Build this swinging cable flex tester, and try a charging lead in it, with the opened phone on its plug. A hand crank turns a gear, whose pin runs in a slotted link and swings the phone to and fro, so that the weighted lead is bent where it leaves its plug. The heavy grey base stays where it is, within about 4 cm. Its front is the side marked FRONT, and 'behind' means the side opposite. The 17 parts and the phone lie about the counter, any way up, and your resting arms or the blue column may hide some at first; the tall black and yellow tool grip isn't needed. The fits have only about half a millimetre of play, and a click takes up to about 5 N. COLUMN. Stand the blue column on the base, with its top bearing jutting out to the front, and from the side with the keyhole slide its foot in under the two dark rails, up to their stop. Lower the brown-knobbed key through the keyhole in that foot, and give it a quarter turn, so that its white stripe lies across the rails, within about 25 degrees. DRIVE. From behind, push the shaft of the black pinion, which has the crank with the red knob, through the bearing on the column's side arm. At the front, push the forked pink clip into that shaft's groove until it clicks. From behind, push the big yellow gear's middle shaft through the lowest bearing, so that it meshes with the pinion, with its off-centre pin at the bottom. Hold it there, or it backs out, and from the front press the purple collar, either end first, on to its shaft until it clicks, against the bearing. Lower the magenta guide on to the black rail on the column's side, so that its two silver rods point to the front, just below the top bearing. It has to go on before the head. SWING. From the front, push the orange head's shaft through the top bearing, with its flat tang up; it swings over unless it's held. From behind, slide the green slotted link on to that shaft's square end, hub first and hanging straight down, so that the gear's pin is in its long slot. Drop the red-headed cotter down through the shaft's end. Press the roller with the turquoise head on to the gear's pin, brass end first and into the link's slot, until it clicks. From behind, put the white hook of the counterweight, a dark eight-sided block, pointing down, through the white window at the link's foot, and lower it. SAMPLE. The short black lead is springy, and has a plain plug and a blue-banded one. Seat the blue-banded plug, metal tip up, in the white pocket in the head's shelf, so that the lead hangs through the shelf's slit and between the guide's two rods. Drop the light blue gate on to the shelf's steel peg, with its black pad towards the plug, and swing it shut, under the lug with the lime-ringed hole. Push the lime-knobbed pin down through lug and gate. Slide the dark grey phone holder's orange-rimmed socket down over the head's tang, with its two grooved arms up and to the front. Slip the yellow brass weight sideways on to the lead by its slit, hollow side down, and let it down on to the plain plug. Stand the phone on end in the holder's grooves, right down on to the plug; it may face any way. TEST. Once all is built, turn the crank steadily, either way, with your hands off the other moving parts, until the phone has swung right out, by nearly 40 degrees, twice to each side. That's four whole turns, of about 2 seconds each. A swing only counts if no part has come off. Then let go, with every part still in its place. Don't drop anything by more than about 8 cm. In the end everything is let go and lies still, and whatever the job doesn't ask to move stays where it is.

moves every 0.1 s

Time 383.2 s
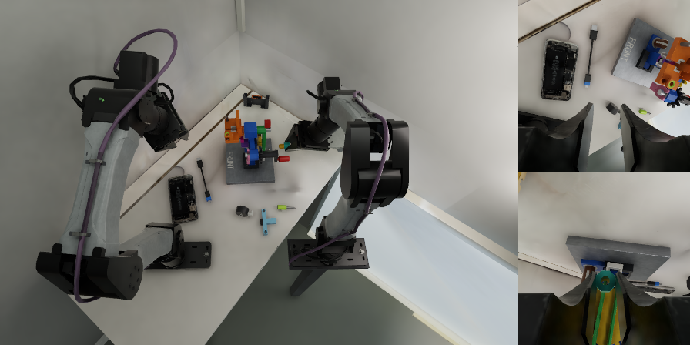C562 R522693374467594512504514401020 L453650352504586551587472541029

R490507492485498506490
R489507492486498505490
R488507493487498504490
R490506491489498503490
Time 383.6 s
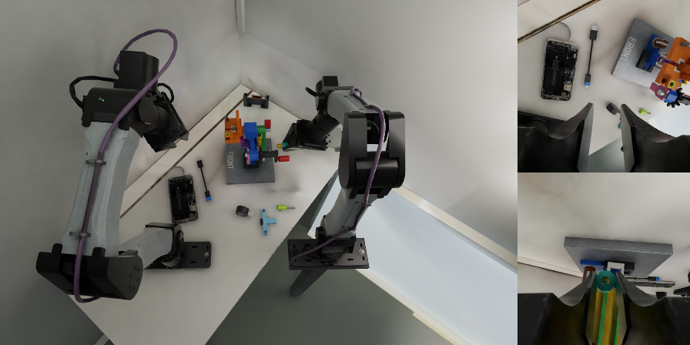C562 R520694375465593507504509400020 L453650352504586551587472541029

R490505491490499502490
R489504491491499502490
R490504491491499502490
R492504492491500502490
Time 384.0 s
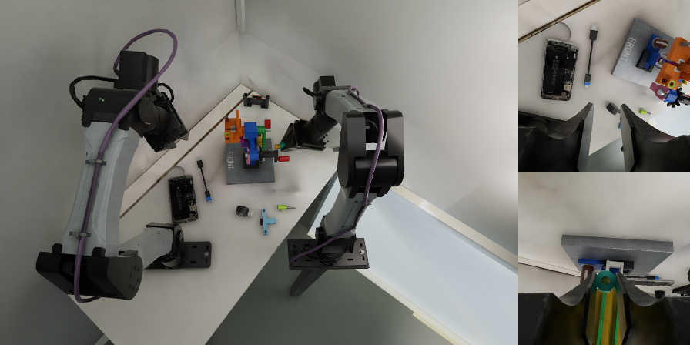C562 R519694374464593506505508400020 L453650352504586551587472541029

R494504492491500502490
R494504492491500502490
R494504492491499502490
R495504492491499501490
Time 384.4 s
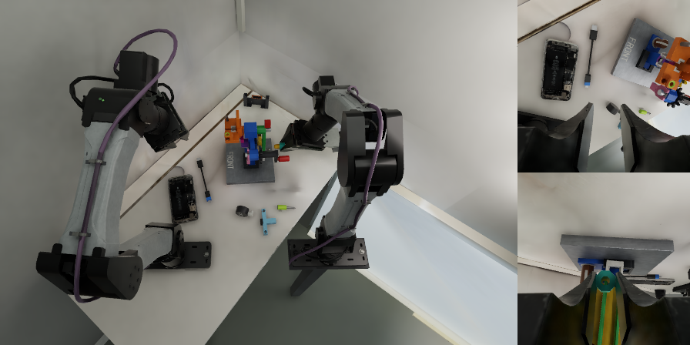C562 R518694374464593504505506400020 L453650352504586551587472541029

R496504492493500501490
R497502492495500501490
R499501494496500501490
R499501496
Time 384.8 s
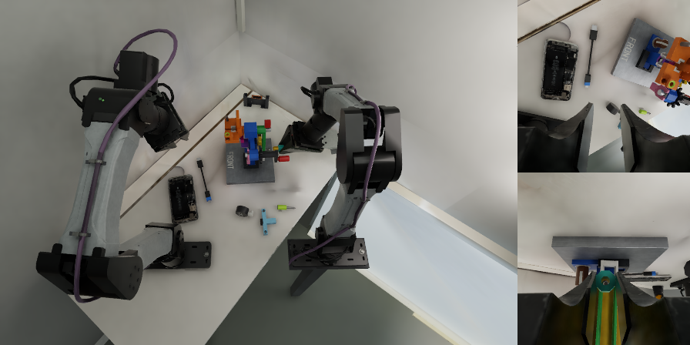C562 R517695372463593499505501400020 L453650352504586551587472541029

hold
hold
hold
hold
R499500502501499503490
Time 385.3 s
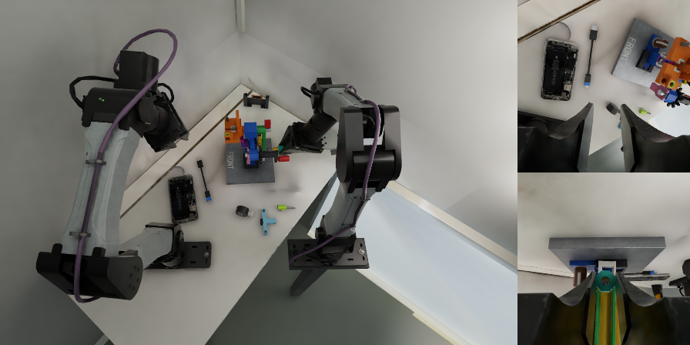C562 R517695372463593498505500400020 L453650352504586551587472541029

R498501503501498506490
R497501503501498509490
R495501503502496510490
R498500504503497508490
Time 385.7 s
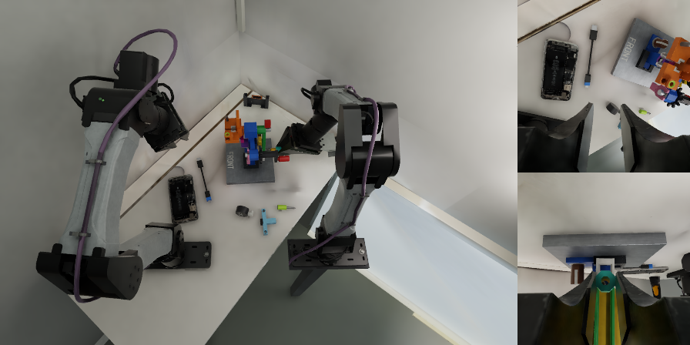C562 R515695371456590495506498400020 L453650352504586551587472541029

R499499505504497505490
R500499505504498503490
R501499505504498502490
R501499505504499502490
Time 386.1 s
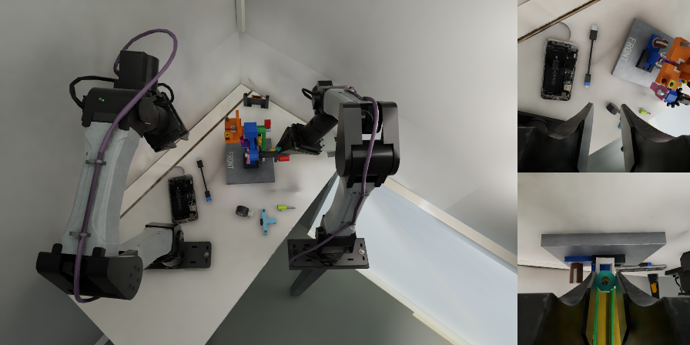C562 R515695371454589495507498400020 L453650352504586551587472541029

R501499505504499502490
R500499505503499501490
R500500503
R501500502
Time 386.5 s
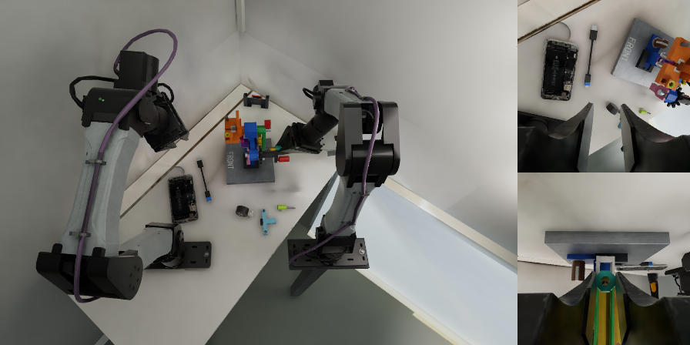C562 R515695372453588496508500400020 L453650352504586551587472541029

hold
hold
hold
R500500501502501499490
R500500502504501498490
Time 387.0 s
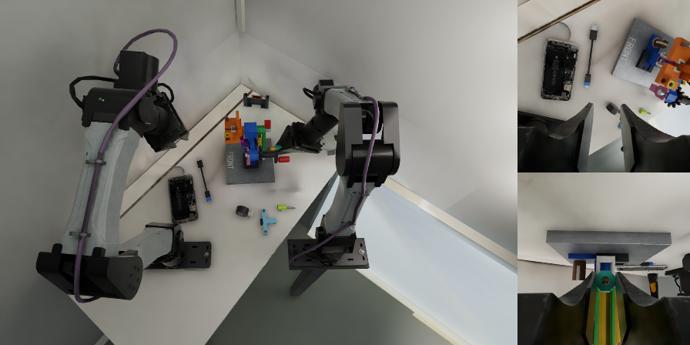C562 R515695373453588497509502400020 L453650352504586551587472541029

R500500502504501498490
R500500499502501498490
R500500496
R500500494
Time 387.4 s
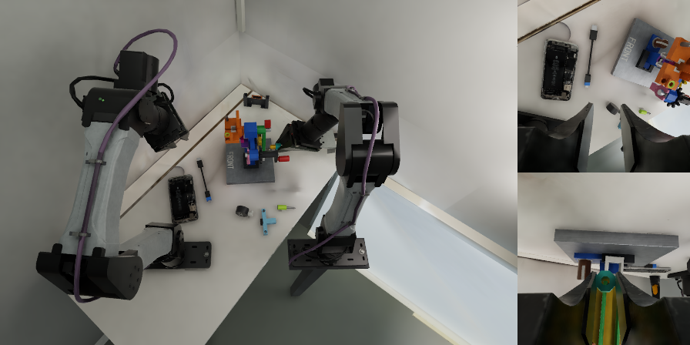C562 R515695374453588500509505400020 L453650352504586551587472541029

R500500494
R501500495
R501499497
R502498498
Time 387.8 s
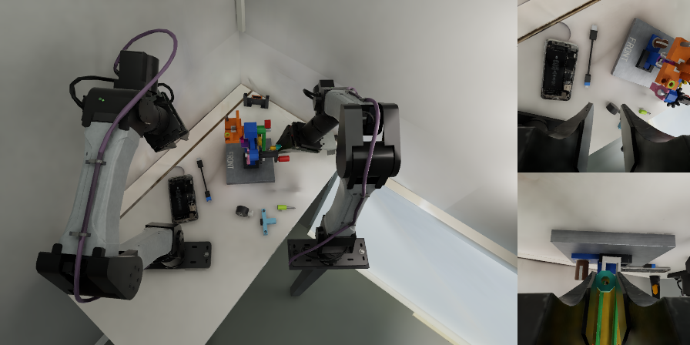C562 R515695373453588500508504400020 L453650352504586551587472541029

R502500499
hold
hold
hold
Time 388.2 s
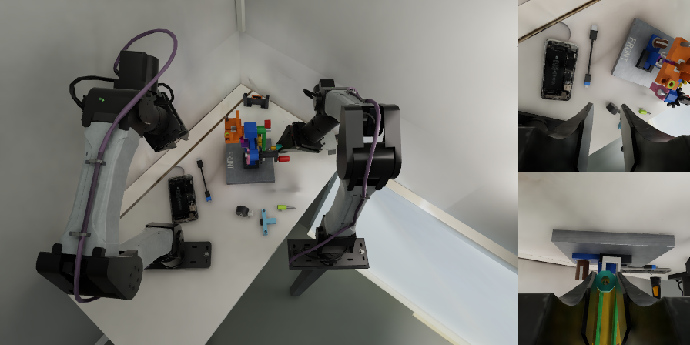C562 R516695373454589501507505400020 L453650352504586551587472541029

hold
R498500499
R496500499
R495500499
R494500500
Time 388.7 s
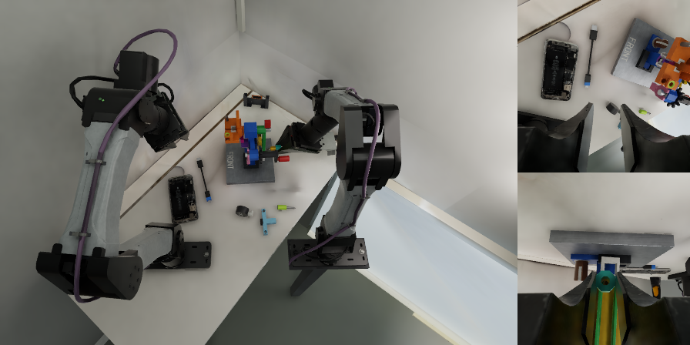C562 R515695373455589500507504400020 L453650352504586551587472541029

R493499500
R493498501
R495498501
R497498502
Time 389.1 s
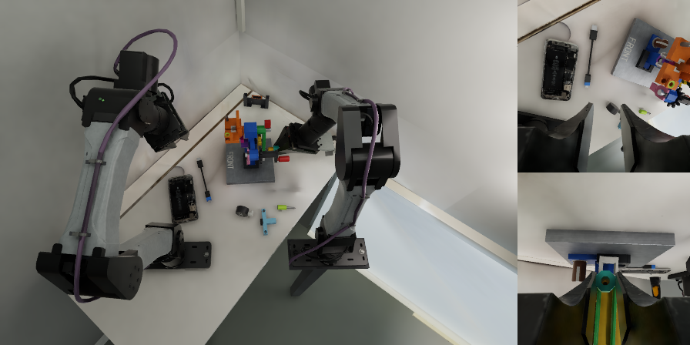C562 R514695372455589499507503400020 L453650352504586551587472541029

R498498502
R498498502
R498498502
R499498501
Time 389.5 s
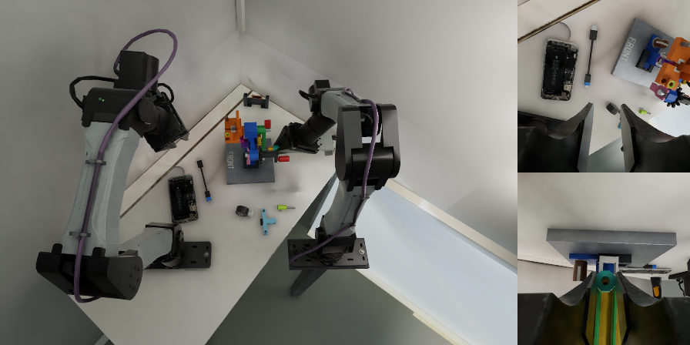C562 R513695373455589500507503400020 L453650352504586551587472541029

R499498501
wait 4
R499499500501499501490
R498499500
R495499500
R492499499500498501490
R489499499
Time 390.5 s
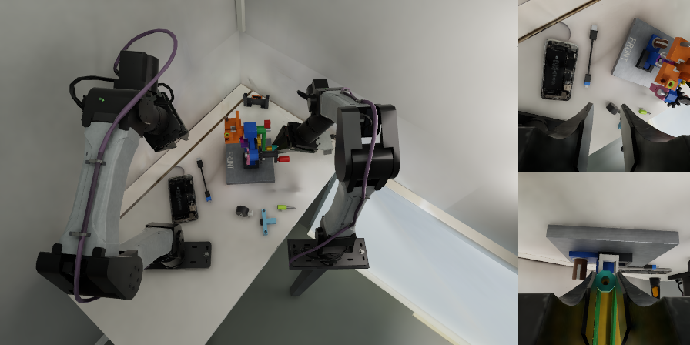C562 R512695373455589500509505401020 L453650352504586551587472541029

R488499499
R488499500
R488498500500500503490
R488497500500500504490
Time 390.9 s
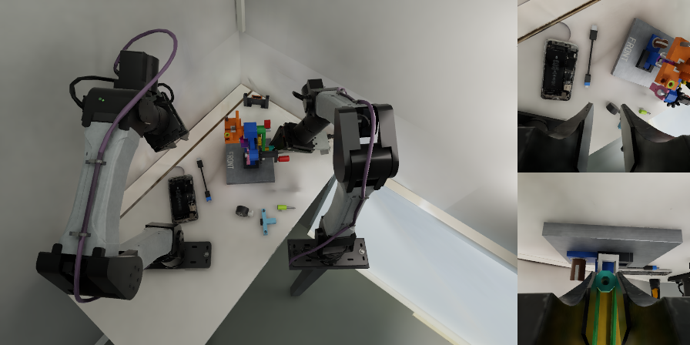C562 R510695373456590500509505401020 L453650352504586551587472541029

R488496499500500504490
R488496498500499505490
R487496498500499505490
R487496498500499505490
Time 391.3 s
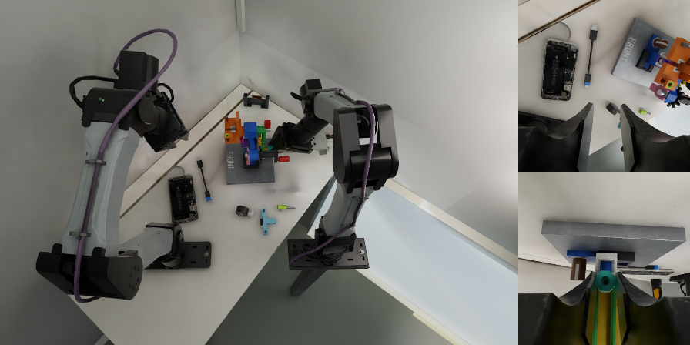C562 R509695373456590501508505400020 L453650352504586551587472541029

R487495498500498505490
R488496498500498505490
R489496498500498505490
R489496498500498505490
R489496498500498505490
R490496498499498505490
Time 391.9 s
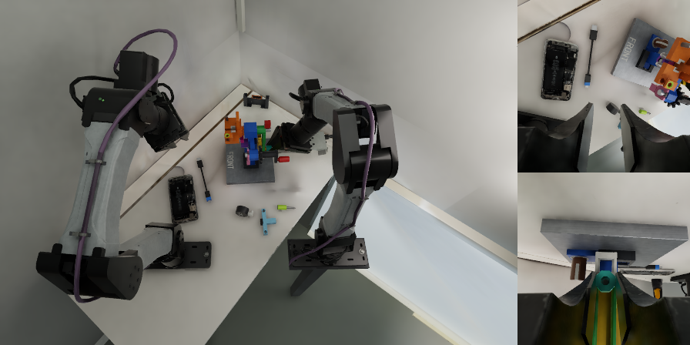C562 R508695373456590501508505400020 L453650352504586551587472541029

R491496498499498505490
R491496498500498505490
R492496498499499505490
R492496499500499505490
R493496498499499505490
R494496499500499504490
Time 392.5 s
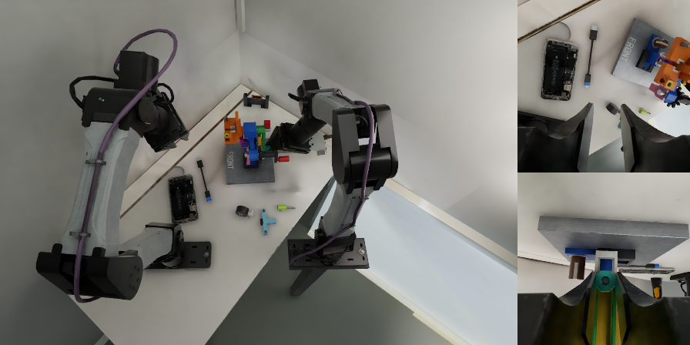C562 R507695372455589500509505400020 L453650352504586551587472541029

R495497499500499504490
R495497499500499504490
R495497499500499504490
R495497499500499503490
R495497499500499504490
R495497499500499504490
R495497499500499504490
R495497499500499503490
R495497499500499503490
R495497499500499504490
R498499500500500502490
R501501500500500500490
R500501500500500500514
R500500500500500500514
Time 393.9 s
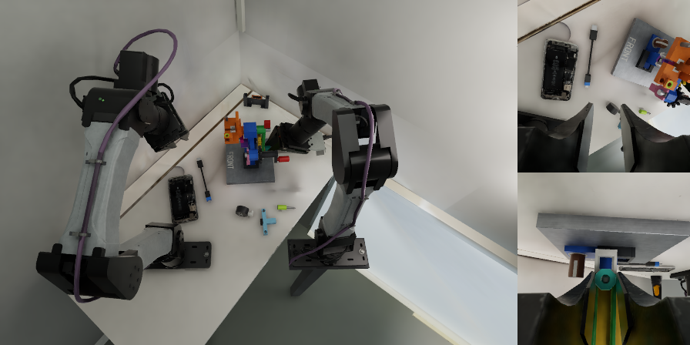C562 R506695372453588500509505401026 L453650352504586551587472541029

R502501500500500499511
R505503501
R505503501500501497500
R505503501500501497500
R510496501500501497500
R514489501500501497500
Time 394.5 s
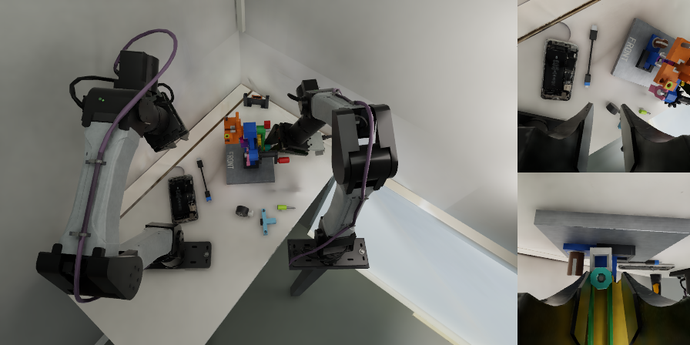C562 R506694372453588500509505401032 L453650352504586551587472541029

R520476500
R525464501501501497500
R523468502502501496500
R521482500500501494500
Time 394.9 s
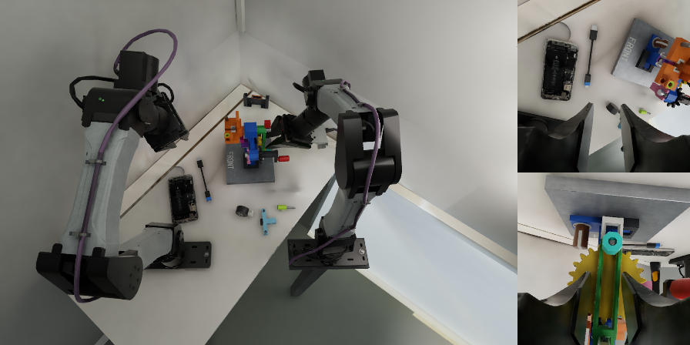C562 R507685373448586502510508401032 L453650352504586551587472541029

R521499496497501492500
R521506497496502491500
R521506500497503491500
R522506502498503490500
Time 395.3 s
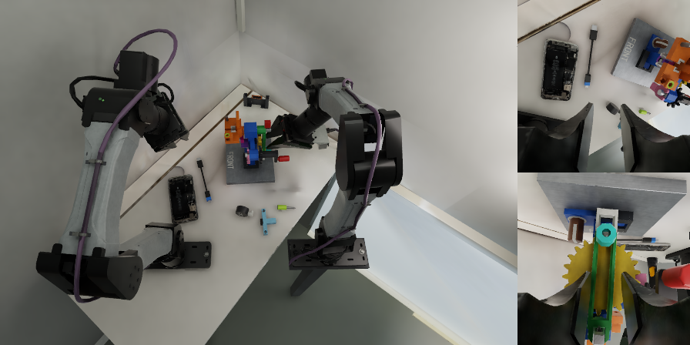C562 R507683371447585500510506401032 L453650352504586551587472541029

R520507502499502490500
R516508501499501491500
R512509500499501492500
R509508500499501493500
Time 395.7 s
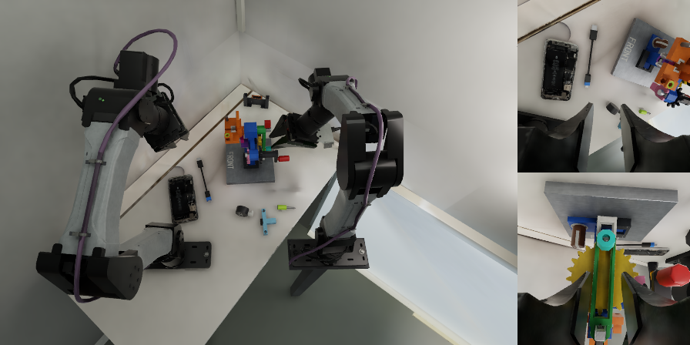C562 R511684372452588500510505401032 L453650352504586551587472541029

R506506501500501495500
R503504501
R501502501
hold
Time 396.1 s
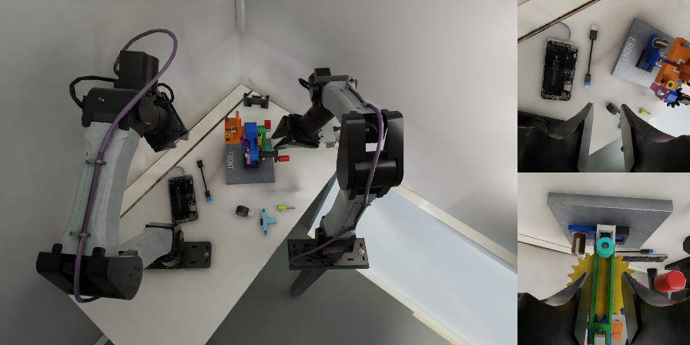C562 R512685372455589500510505401032 L453650352504586551587472541029

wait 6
L503500497502502501500
L506500494505504502500
L512503486510507504540
L516504482514509506540
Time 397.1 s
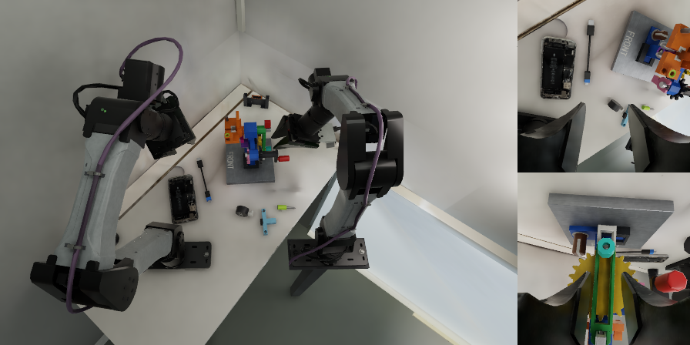C562 R512685372455589500509505401032 L456652348507584553590472533056

L516508482516508507524
L514509486517505507500
L512513491516502506500
L511513494515500505500
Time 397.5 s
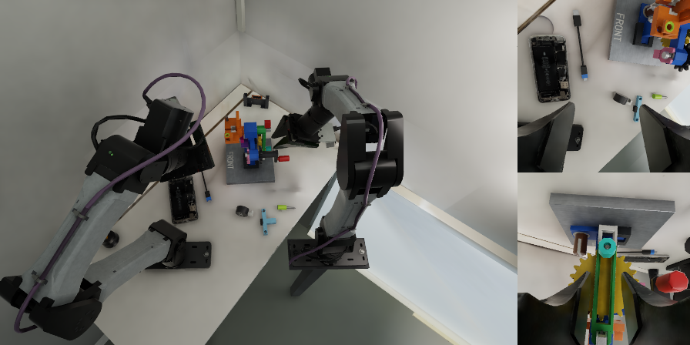C562 R512685372455589501509505401032 L464656339511577563596474514069

L509512497515498504500
L509512498514497503500
L509513499514496502500
L509513499515496502500
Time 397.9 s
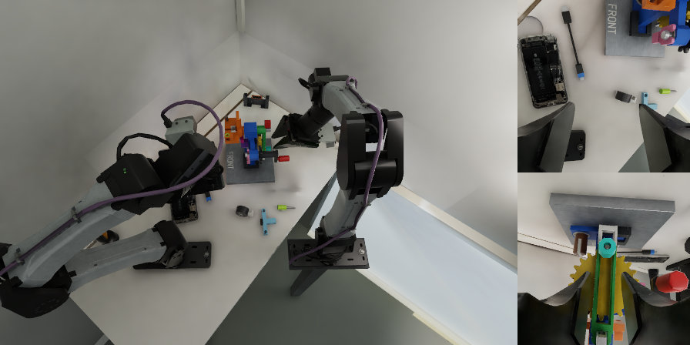C562 R512685372455589501509505401032 L469663334513572568598479504069

L510514498515496502500
L511516497516496501500
L512521495516496502500
L512527494517497504500
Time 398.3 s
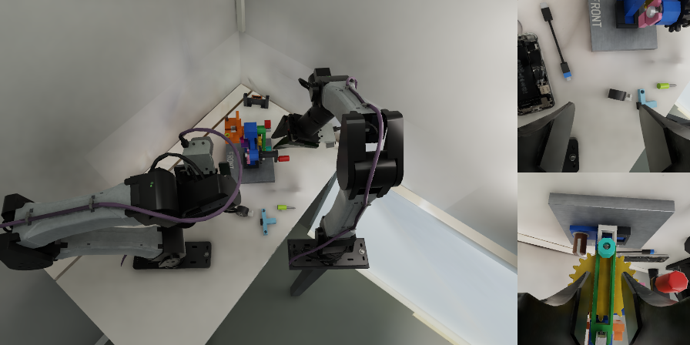C562 R512685372455589500509505401032 L476670329517565574598480495069

L505518500514496504500
L505517502516496502500
L509518501517499501500
L512523498517502503500
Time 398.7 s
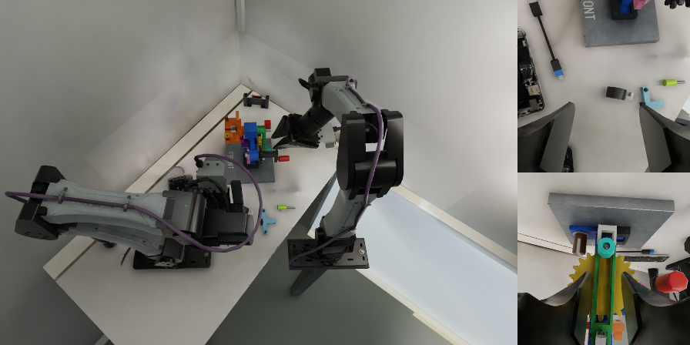C562 R512685372455589500509505401032 L480679325516559579599487490069

L515524499517503503500
L516519501517503500500
L516515502516504498500
L515511502514504497500
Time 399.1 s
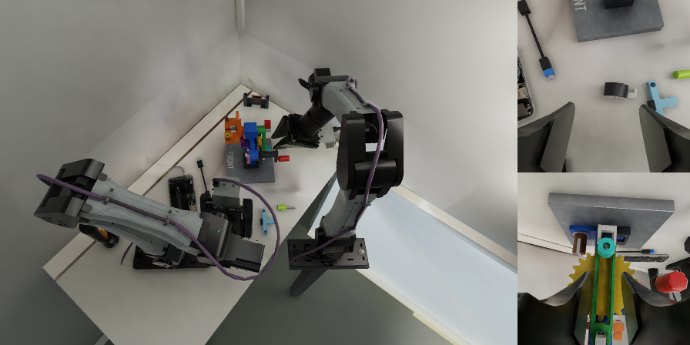C562 R512685372455589500509505401032 L484689324516552584599495485069

L512505504512503497500
L510504504511503498500
L508503505511503499500
L506503505511504501500
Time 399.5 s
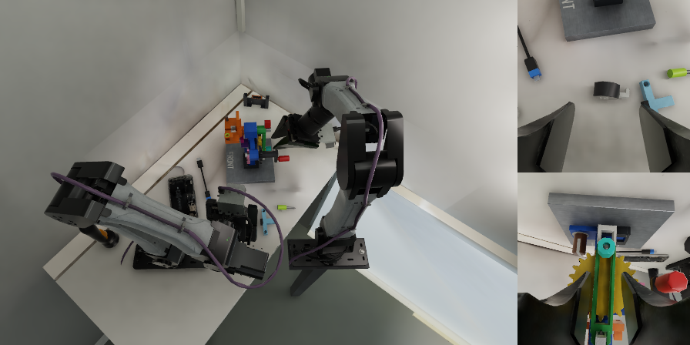C562 R512685372455589500509505401032 L487692323518548586598494483069

L505502505511504501500
L504502505510504502500
L503501505510504502500
L502500505510504503500
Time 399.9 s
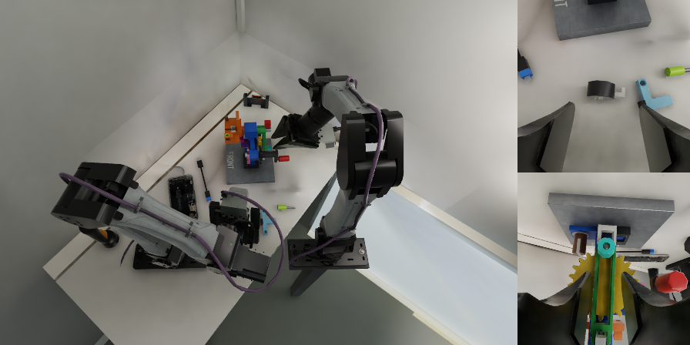C562 R512685372455589500509505401032 L489695323520546587598493481069

L501500505510504503500
L500498506510503504500
L498497506509503504500
L498495506509503504500
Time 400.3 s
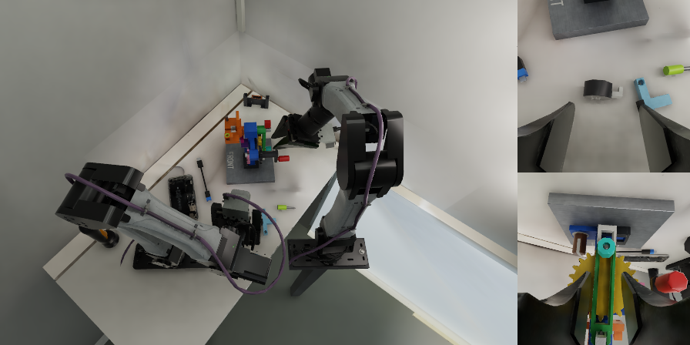C562 R512685372455589500509505401032 L490696323520545587598494480069

L497494506509503503500
L497494506509503504500
L496495506509503504500
L496496506507502504500
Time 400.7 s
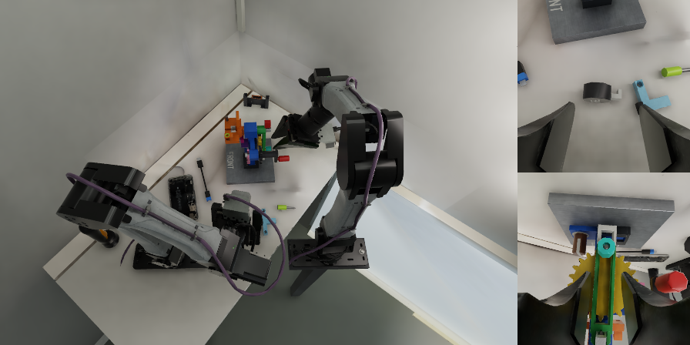C562 R512685372455589500509505401032 L490695323522542588598495478069

L496497505505501503500
L497497503503501502500
L498498502
L498500501
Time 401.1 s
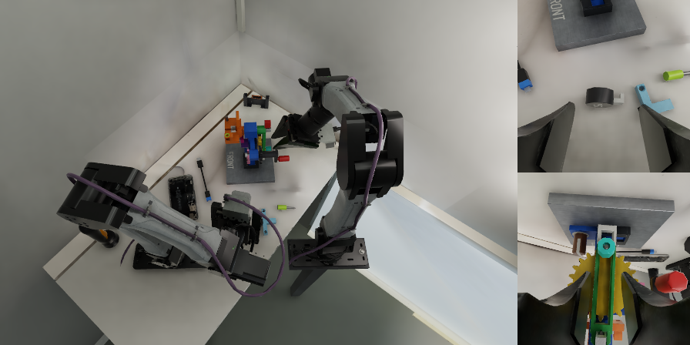C562 R512685372455589500509505401032 L489694324522539590597498477069

L498500500
hold
hold
hold
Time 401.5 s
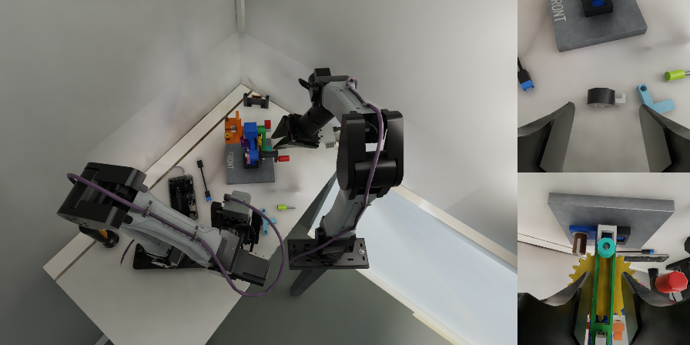C562 R512685372455589500509505401032 L489694324522539590597499477069

hold
hold
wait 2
L501503502
L501505504500499499500
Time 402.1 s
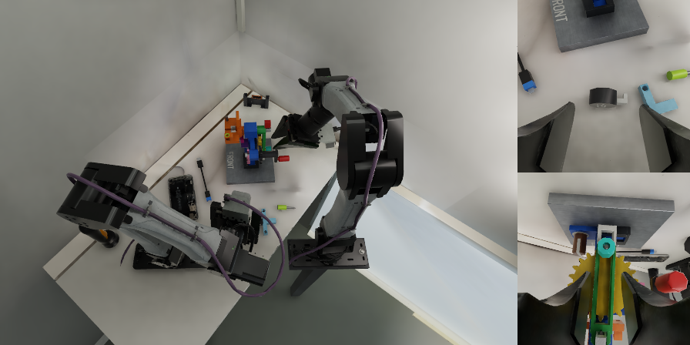C562 R512685372455589500509505401032 L488695325521539590597500477069

L503511507
L508513508
L509511508500499497500
L512509506500500496500
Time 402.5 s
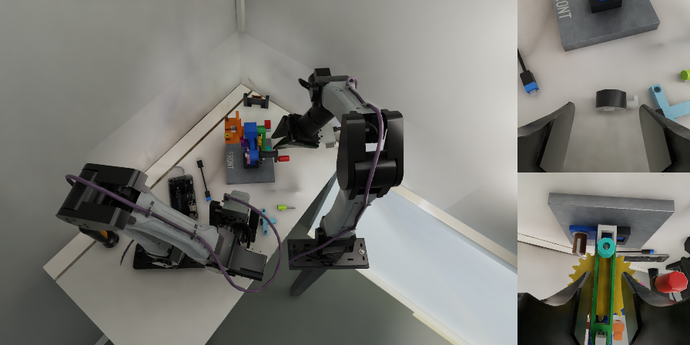C562 R512685372455589500509505401032 L487699327520539590597502477069

L513508505500501495500
L512508506500500496500
L511505505500500496500
L512504505500499495500
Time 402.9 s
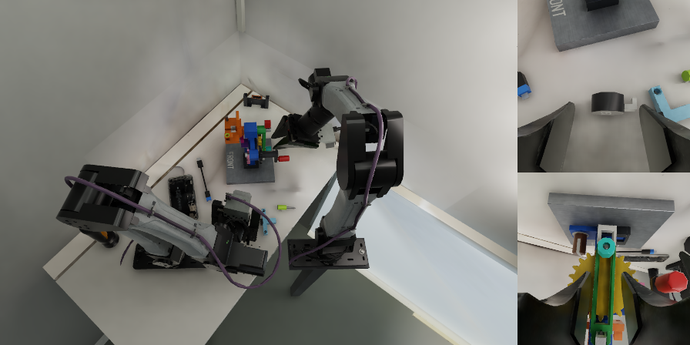C562 R512685372455589500509505401032 L488701328522539590597502476069

L510506505500499496500
L509505505500499496500
L509503504500499496500
L509502503500499496500
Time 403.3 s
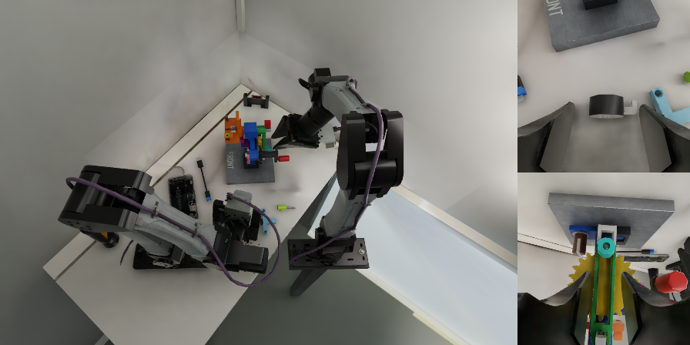C562 R512685372455589500509505401032 L489702329522538590597501476069

L508501503500499496500
L507501503500499497500
L506500503500499497500
L506500502500499497500
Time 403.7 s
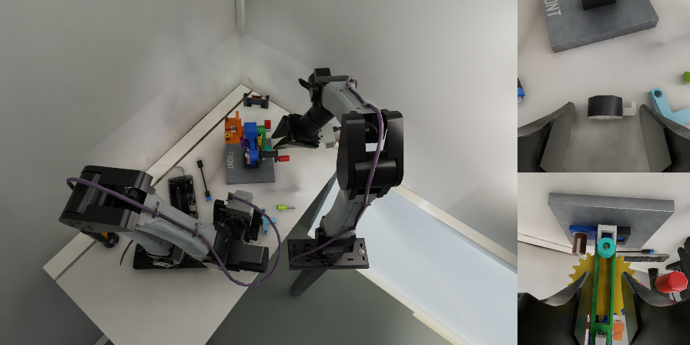C562 R512685372455589500509505401032 L489703329522538590597502475069

L506500502500498496500
L505500502500499497500
L504499501
L503499501
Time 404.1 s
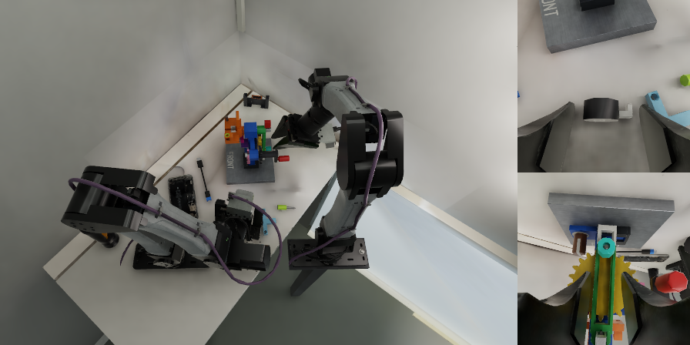C562 R512685372455589500509505401032 L490703330522538590597500476069

hold
hold
hold
L499499500500499500465
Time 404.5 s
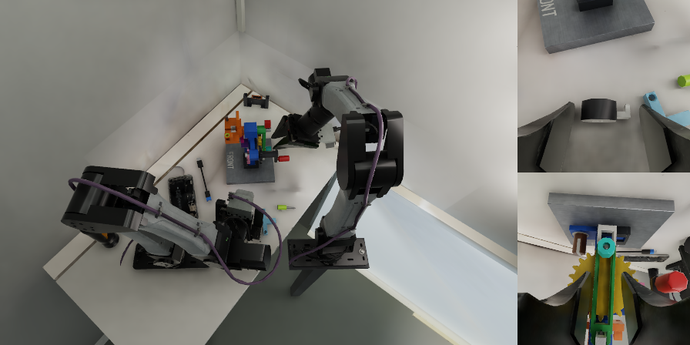C562 R512685372455589500509505401032 L490703330523538590597499476062

L499499500500499500465
L499499500500500500479
L500499500500500500487
L500500500500500500487
L500499500500500500487
L500492500
